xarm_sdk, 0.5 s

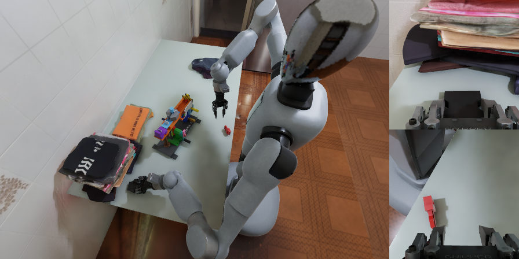R 256 -183 143, -18 26 -95, 81 59 1, 44. L 588 383 12, 82 26 -51, 30 -95 -1, 48. Camera 134 540 1041, 21 -53 -82, -93 -38 0
right.set_servo_cartesian([255.7, -182.9, 142.7, 179.5, -18.5, 126.2])
right.set_gripper_position(368)
left.set_servo_cartesian([588.1, 382.5, 11.8, -179.4, -59.6, 17.0])
left.set_gripper_position(399)

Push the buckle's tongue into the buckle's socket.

right.set_servo_cartesian([222.3, -194.4, 113.7, 180.5, -17.2, 131.8])
right.set_gripper_position(371)
left.set_gripper_position(37)
